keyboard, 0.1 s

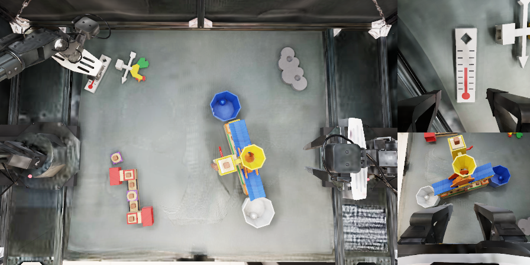R 245 589 2, -57 82 0, 1 1 100, 34. L -334 805 262, 0 100 1, 91 0 -43, 58. Camera 864, 1 100 10, 100 -1 0

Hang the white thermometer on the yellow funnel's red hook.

L> f10
